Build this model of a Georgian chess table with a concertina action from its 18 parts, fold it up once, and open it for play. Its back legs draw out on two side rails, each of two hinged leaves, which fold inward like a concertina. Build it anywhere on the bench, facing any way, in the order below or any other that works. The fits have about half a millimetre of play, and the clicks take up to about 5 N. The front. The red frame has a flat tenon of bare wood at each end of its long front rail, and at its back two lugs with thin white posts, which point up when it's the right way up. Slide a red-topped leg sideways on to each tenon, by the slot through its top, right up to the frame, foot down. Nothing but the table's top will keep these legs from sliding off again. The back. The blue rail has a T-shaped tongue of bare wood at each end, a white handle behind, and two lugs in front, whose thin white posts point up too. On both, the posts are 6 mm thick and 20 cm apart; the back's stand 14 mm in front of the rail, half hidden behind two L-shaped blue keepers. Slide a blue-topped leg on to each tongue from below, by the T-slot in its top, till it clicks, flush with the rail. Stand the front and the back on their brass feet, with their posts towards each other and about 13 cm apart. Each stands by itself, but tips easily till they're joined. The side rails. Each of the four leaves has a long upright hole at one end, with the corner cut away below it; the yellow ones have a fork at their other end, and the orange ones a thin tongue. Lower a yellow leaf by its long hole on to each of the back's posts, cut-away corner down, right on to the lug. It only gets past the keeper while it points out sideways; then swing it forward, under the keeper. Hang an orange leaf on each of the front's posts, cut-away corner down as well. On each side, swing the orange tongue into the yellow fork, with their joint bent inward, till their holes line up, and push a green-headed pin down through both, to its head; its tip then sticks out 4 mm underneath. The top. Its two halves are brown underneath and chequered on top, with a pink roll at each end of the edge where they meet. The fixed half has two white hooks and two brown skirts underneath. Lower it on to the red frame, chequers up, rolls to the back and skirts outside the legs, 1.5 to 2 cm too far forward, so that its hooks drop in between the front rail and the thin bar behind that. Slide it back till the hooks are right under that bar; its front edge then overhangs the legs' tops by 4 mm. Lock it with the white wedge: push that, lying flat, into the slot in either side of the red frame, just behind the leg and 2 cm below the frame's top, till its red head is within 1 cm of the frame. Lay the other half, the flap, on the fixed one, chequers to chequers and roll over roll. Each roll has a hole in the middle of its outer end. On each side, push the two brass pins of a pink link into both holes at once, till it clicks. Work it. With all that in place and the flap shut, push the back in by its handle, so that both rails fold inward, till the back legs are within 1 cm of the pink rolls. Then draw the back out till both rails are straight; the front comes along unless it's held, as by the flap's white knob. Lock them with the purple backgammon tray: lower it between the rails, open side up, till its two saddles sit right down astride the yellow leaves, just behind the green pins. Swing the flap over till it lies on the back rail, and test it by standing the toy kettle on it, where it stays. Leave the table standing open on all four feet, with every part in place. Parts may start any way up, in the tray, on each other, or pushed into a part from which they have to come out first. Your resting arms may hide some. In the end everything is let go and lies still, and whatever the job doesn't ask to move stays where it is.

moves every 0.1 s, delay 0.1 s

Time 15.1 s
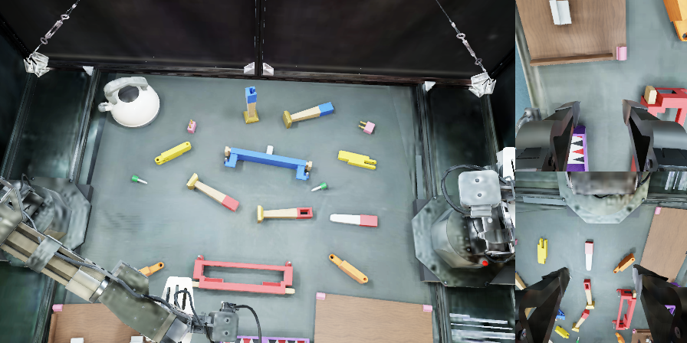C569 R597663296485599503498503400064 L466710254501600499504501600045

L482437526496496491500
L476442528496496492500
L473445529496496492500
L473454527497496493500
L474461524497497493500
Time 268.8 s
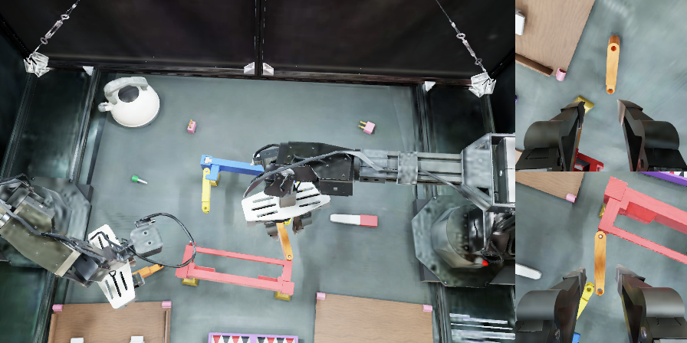C569 R518692292505596472403499477029 L443712276525597503454510588035

L495527505507502502500
L498524505505501501500
L498519504504501501500
L499516504
L500513504
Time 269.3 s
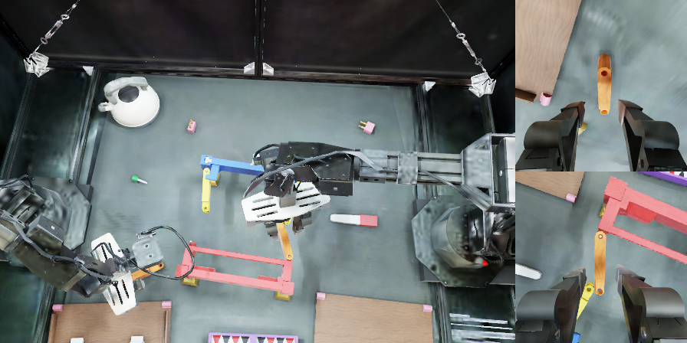C569 R518692292505596472403499477029 L441722276525596510457502590035

L500512504
L500510504
L500509505
L500509505
L500510506
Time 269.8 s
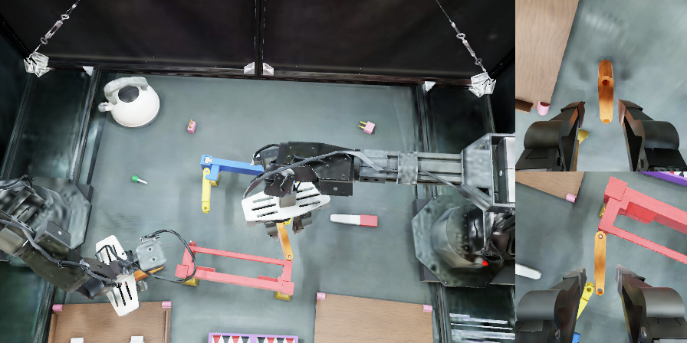C569 R518692292505596472403499477029 L442725276525596510458502591035

L500508506
L499506506
L499503506
L499502505501498501465
L498502505501498501465
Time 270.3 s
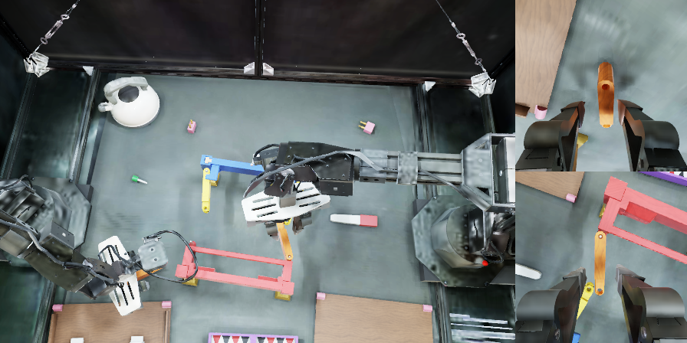C569 R518692292505596472403499477029 L442727276525596510458502591029

L498502505501499501478
L499502505501499501487
L499502504501499501487
L499502503501499501487
L499501503
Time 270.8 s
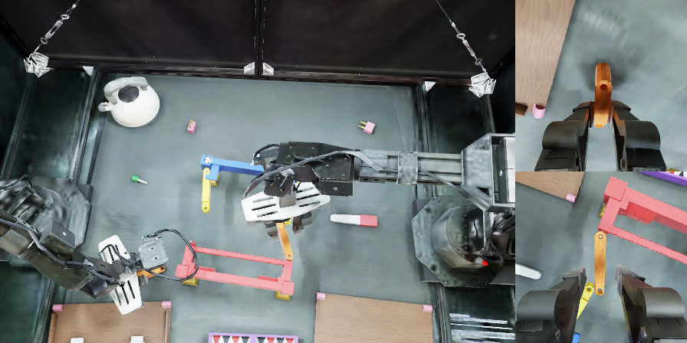C569 R518692292505596472403499477029 L443727276525596510457502590014

L499501502
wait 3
R508491501501497501500 L499492501
R515483501502495503500 L499483501
R527473501503492504500 L502467499
R534470501504490504500 L509452493498501497490
R539469500504489504500 L511440491498500497490
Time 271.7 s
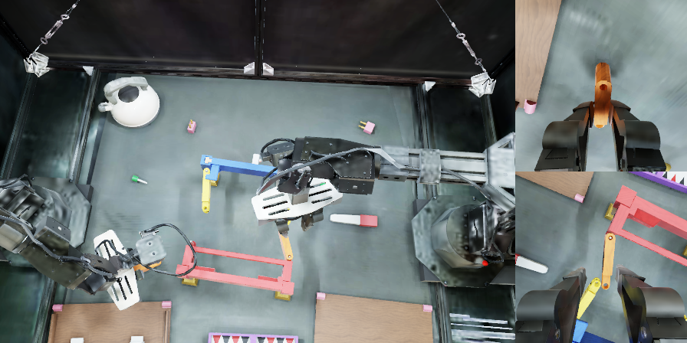C569 R523684293502597475404495471029 L441722279521597514456497590014

R541471500504488504500 L511433491498500497490
R535479499503490502500 L509437492497500497490
R528487498503492501500 L507443493497500497490
R523493498502494500500 L506448494497499497490
R515498498501496499500 L518458500497494497490
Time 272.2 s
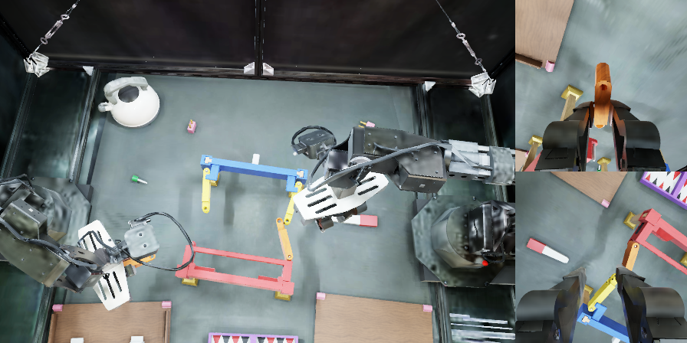C569 R537672293498598481409490459029 L443699279521597514455497589014

R507503498501497498500 L530466505496488497490
R503506498500498497500 L530476506497489497490
R502506498500498498500 L533484508497488497490
R501506498 L537490510498487498490
R501506498 L535492510498487497490
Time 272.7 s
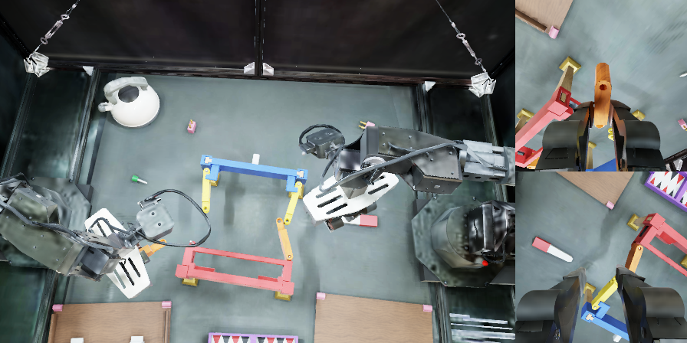C569 R540671293498598482410490457029 L452691283518597516441498580014

R501505498 L536492513498487497490
R501504499 L537493515498487497490
R500503500 L536494516498487497490
R500502500 L533495517498488496490
L530494515498489496490
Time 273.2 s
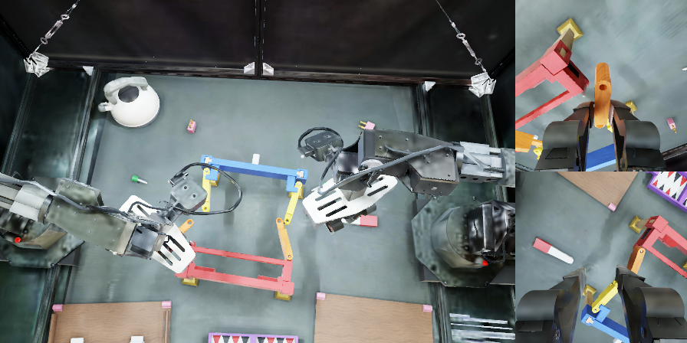C569 R540672293500598481411491456029 L465692292514597519425497566014

L526494514498491496490
L523493510498493496490
L519494506499495495490
L517494504499496495490
L516494503499497495490
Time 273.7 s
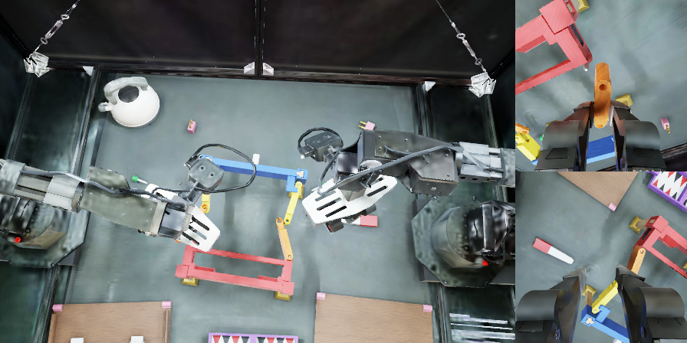C569 R540672293500598481411491456029 L472694299511597520417497555014

L515493502499498495490
L513494499499499496490
L510496497499500496490
L509497496499500495490
L508498495499501495490
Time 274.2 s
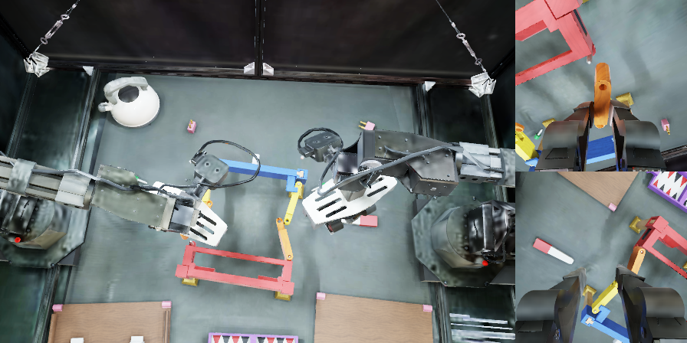C569 R540672293500598481411491456029 L475696301510597521415498553014

L506497495500501496490
L505495496
L505494495
L504494495
L504494495
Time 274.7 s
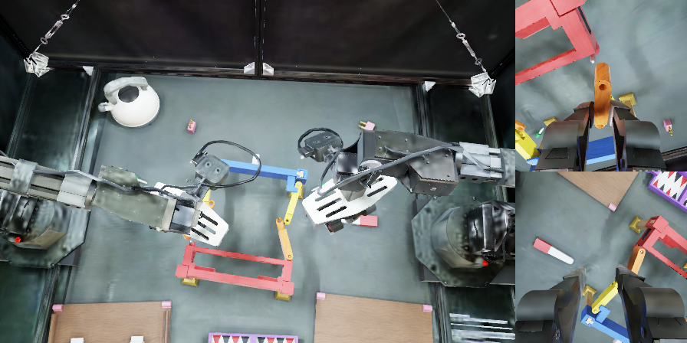C569 R540672293500598481411491456029 L475697301512597521415499552014

L504493495499501497490
L504494496
L503494496
L503494496
L503495497
L503496498
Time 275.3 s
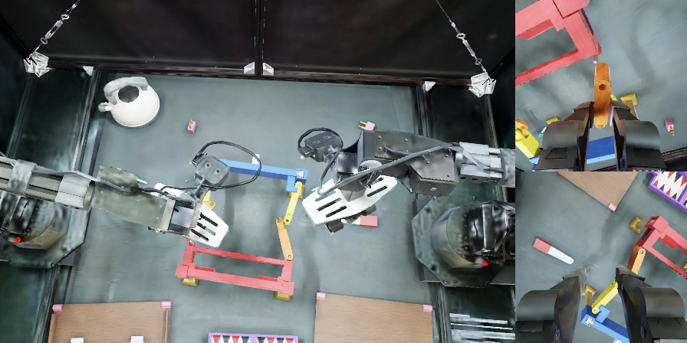C569 R540672293500598481411491456029 L476696300513597520415500553014

L502497499
hold
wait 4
L499502500
L499503500
L499506500
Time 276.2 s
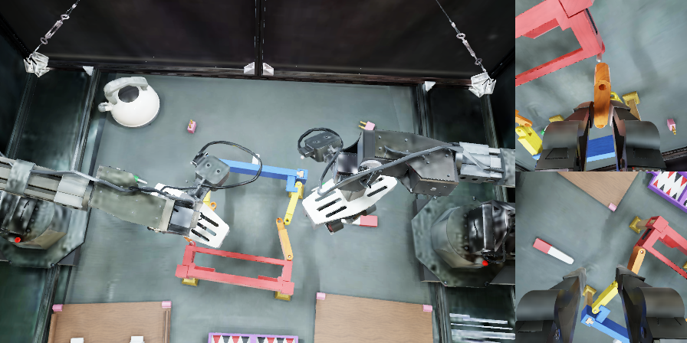C569 R540672293500598481411491456029 L477695300514597520415501553014

L499507501
L497509501
L496511501
L496512501
L496513501
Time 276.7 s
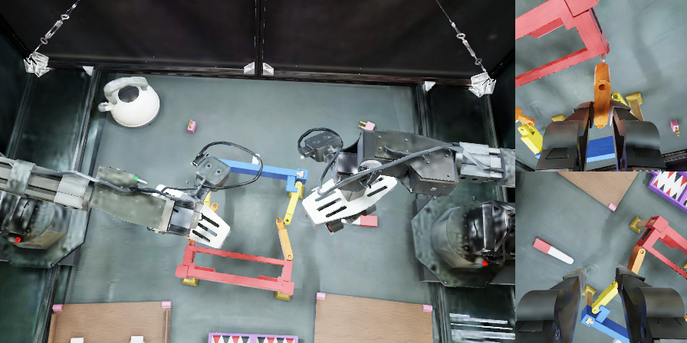C569 R540672293500598481411491456029 L477696299516597519415504553014

L495514502
L495515502501500503490
L495513501501500503490
L495511502501500503490
L495510502501501503490
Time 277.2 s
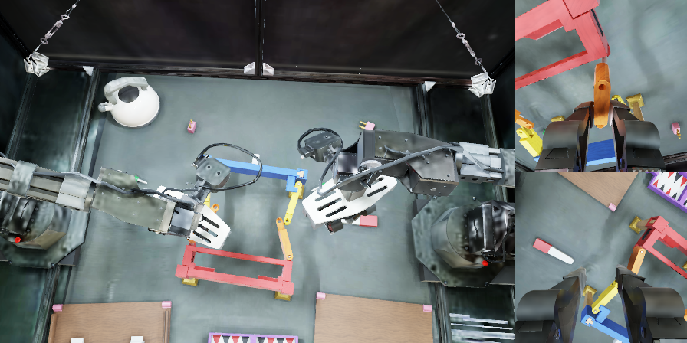C569 R540672293500598481411491456029 L478698299516597519415504553014

L495509502501500503490
L495509502
L495509502
L495508501
L496507500
L497505500
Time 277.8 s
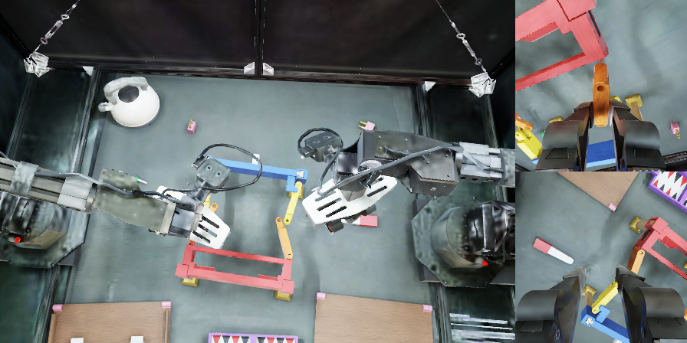C569 R540672293500598481411491456029 L477699300515597520415502553014

hold
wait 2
L501503500
L501507500
L501509500
L501509500
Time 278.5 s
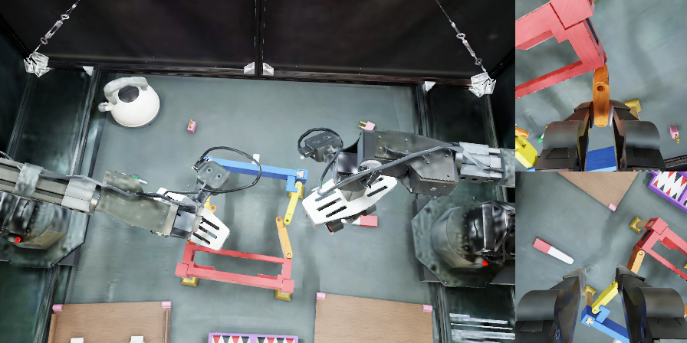C569 R540672293500598481411491456029 L476702299514597520415501553014

L501508500
L502507500
L502508500
L501507500
L502504500
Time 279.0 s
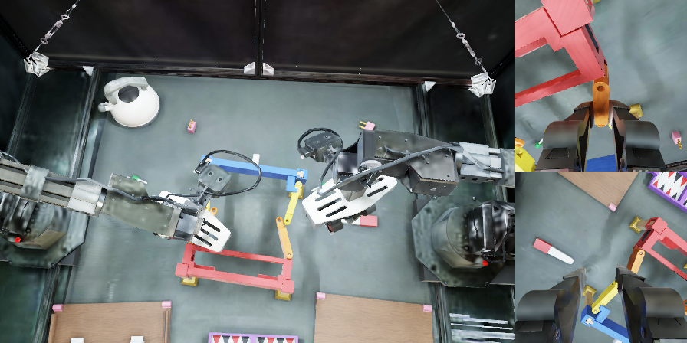C569 R540672293500598481411491456029 L476705299513597520415501553014

hold
hold
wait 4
L500502500
L500503499
L500503499
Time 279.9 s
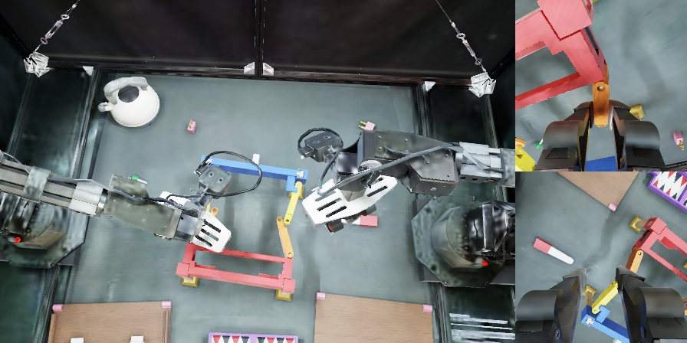C569 R540672293500598481411491456029 L477706299514597520415501553014

L499503500
L498502500
L498502500
L498501500
L498501500
L498501499
L498501500
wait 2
R491509504502507498525 L500499500
R482518508504515497525 L500497500
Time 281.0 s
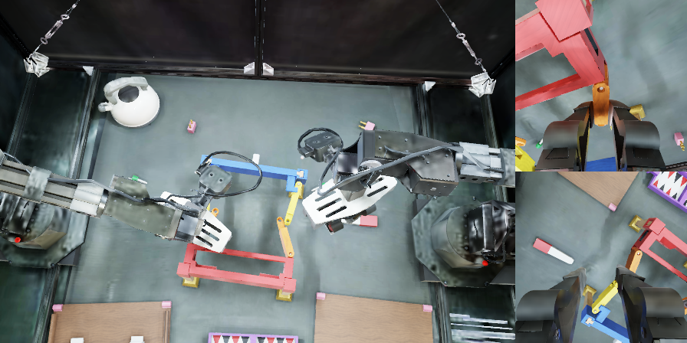C569 R540673293500598482410492457034 L477706299514597520415502553014

R474525511506520497514 L499496500
R471526511507520498500 L501494500
R470526511507520499500 L501494501500501499517
R470527510507520500500 L502495501500501499517
R470528511507521501500 L502488499500501499514
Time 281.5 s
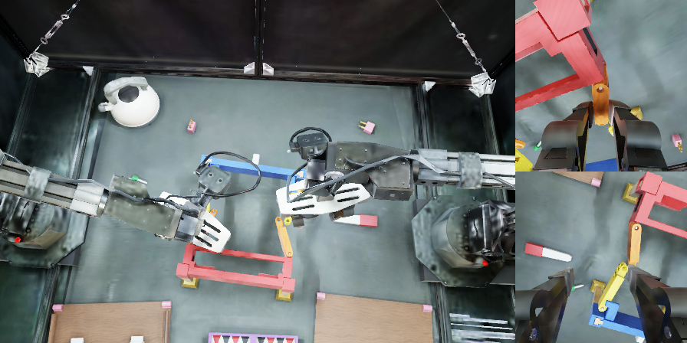C569 R531685298502599489401500485053 L476707299513597520415501552021

R473527510507519501500 L502482499
R479517507505513501500 L504481498
R483514505504510501500 L506473496500501496500
R485512505504509502500 L507468496500501495500
R486511504504508502500 L506467495500501495500
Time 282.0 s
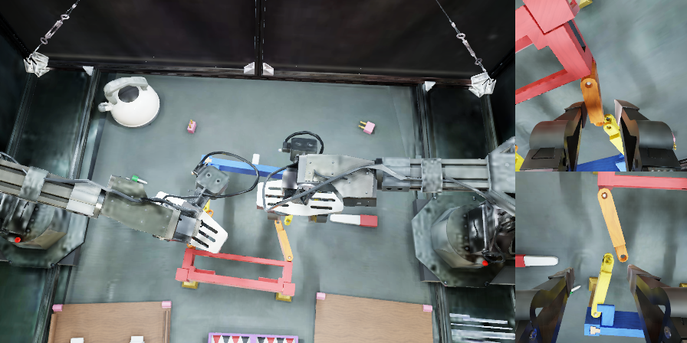C569 R522696302501600497401502510053 L474704299510597520415497552029

R489506502503505502500 L507474497499500495500
R493503501502502501500 L507476497499500495500
R494501500 L507477498500500495500
R495500500 L507477498500501495500
R496500499 L507478498500501496500
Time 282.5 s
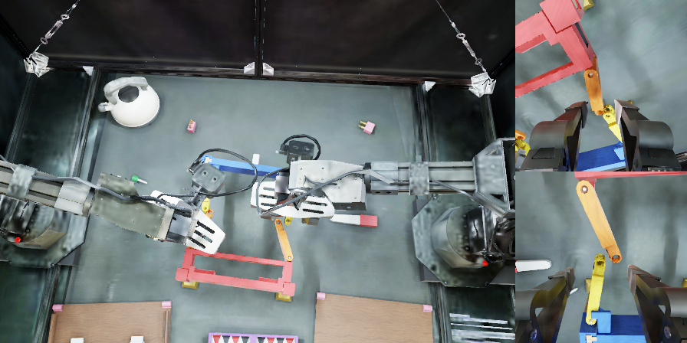C569 R520700303501600499401501516053 L473698297510597520415498552029

R497500499 L507477498500500495500
R498502499 L507478498500500495500
R498503499 L507478498499501495500
L507481499499501495500
L507485500500500495500
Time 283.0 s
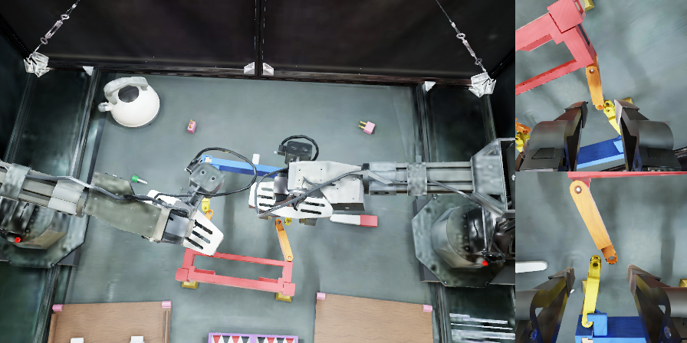C569 R519700303500600499401500516053 L473694296510597520415498553029

L508486500500500496500
L507487500500500496500
L507487500500500496500
L508488500500500495500
L506490501500500496500
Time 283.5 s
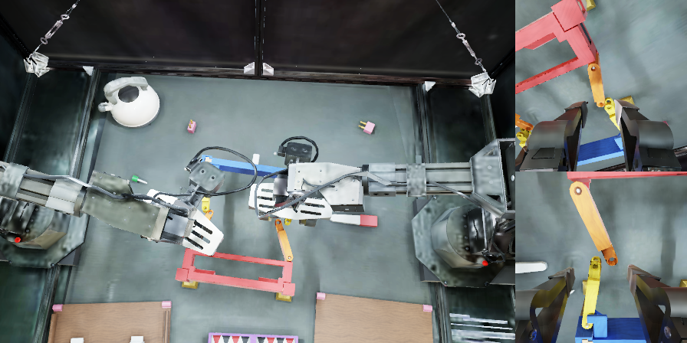C569 R519701302500600500401500516053 L473693296511597520415499553029

L504493500
L502497500
L501498500
hold
hold
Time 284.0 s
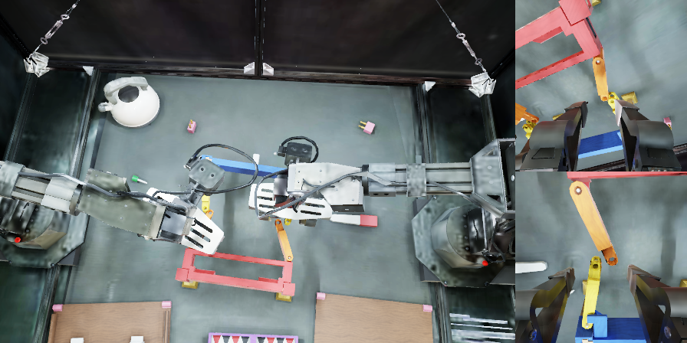C569 R519701302500600500401500516053 L475691296514597520415501553029

hold
R502505500
R502509500
R502509499
R502509499
R502509499
R502510499
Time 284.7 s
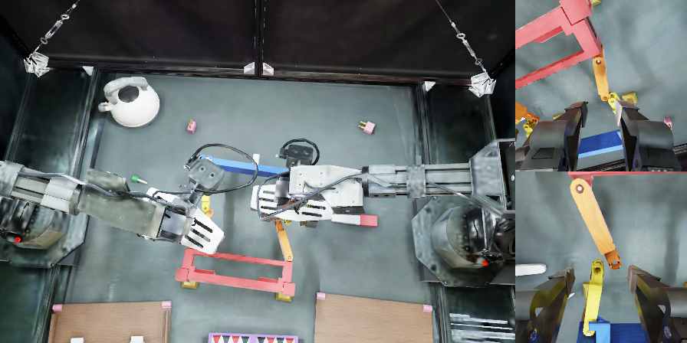C569 R520704302499600500401499516053 L475691296514597520415502553029

R502510499
R501509499
R501506498
R501504499
R501504499
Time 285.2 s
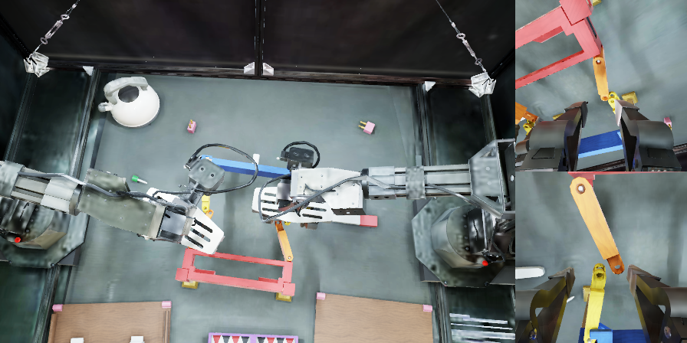C569 R520706302499600500401499516053 L475691296514597520415502553029

R501504500
R501503500
R501502500
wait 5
R500500500500500500492
R500500501500500500492
R500500501500500500491
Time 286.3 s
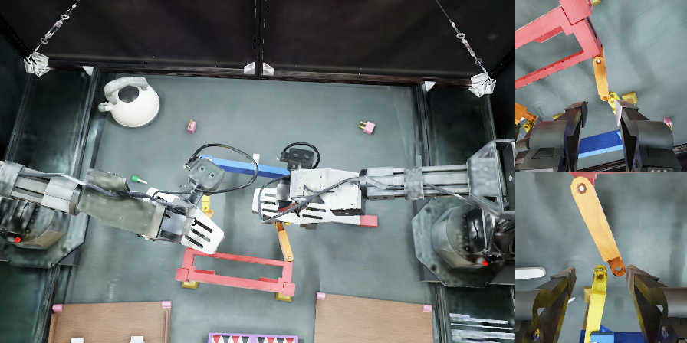C569 R520707302500600500401500516049 L475691296514597520415502553029

R500500501500500500495
R500500501500500500493
R499500501500500500495
R500500501500500500493
R499500501500500500495
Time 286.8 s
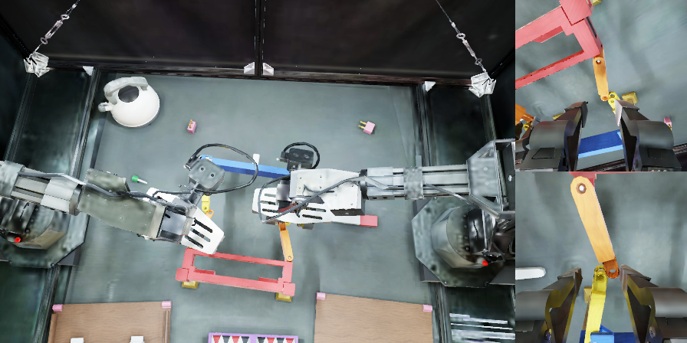C569 R520707302500600500401500516037 L475691296514597520415502553029

R500499502500501500493
R500499501500501500495
R499499501500500501494
hold
R500499501500500500493
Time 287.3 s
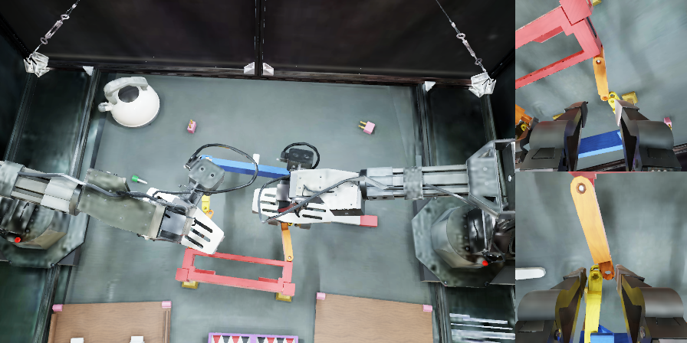C569 R520707302500600500401500516028 L475691296514597520415502553029

R500499501500500500495
R500499501500500500492
R500499501500500500492
R500499501500500500488
R500499500500500500488
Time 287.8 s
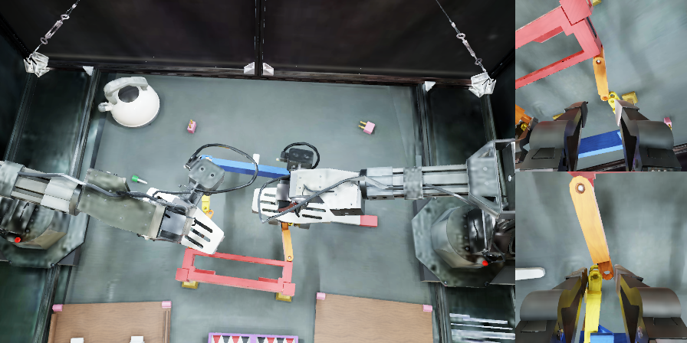C569 R520707302500600500401500516026 L475691296514597520415502553029

R500499500500500500489
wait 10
R500499501
R499497500
R500498500
R499497500
R499498500
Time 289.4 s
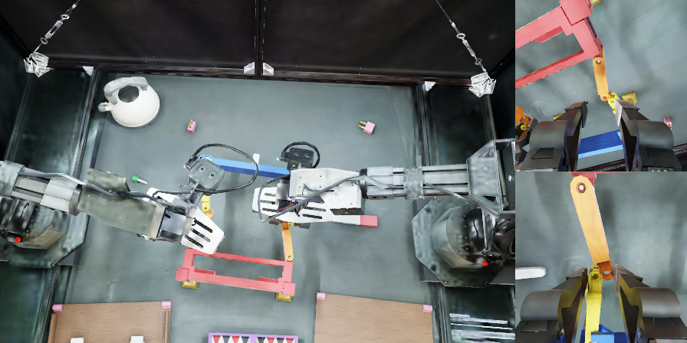C569 R521707302500600500401500516025 L475691296514597520415502553029

R500500500
hold
R499501500
R500502499
R500502500
R500502500
R500502500
R500502500
R500502500
R501502500
R501502500
R501502500
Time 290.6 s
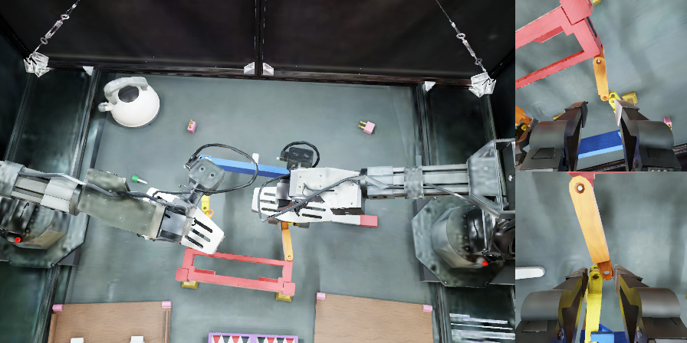C569 R520707302499600500401499516025 L475691296514597520415502553029

hold
R502501500500500499495
R502502499
hold
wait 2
R501501499500500500511 L496503510498493499505
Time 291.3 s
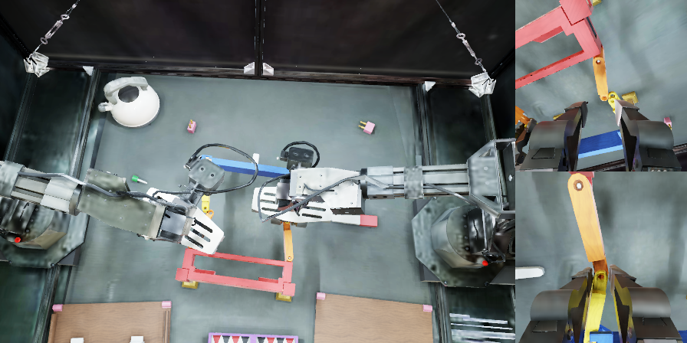C569 R520707302499600500401499516015 L475691296514597520415502553029

R501501499500500500511 L491506519496486498505
R501490499500500500507 L485509528495480498500
R499476499 L483511531494478498500
R498466500 L482511529494478498500
R495461500 L481512527494478498500
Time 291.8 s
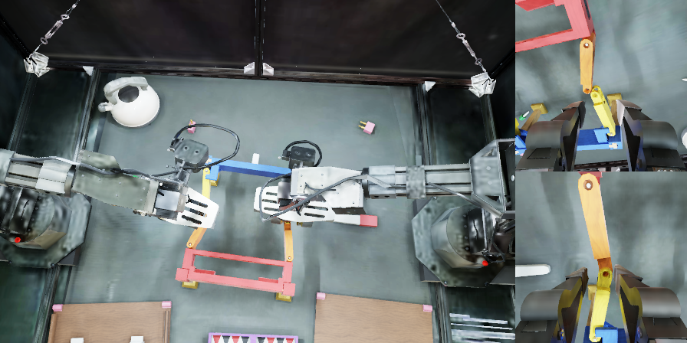C569 R522704302502600500401502516025 L471692304514598517406508532033

R495464500 L479512526495478498500
R495468501 L479513524494477498500
R495478501 L479513523494478498500
R496486500 L478514522495478498500
R495491500 L477515521495478499500
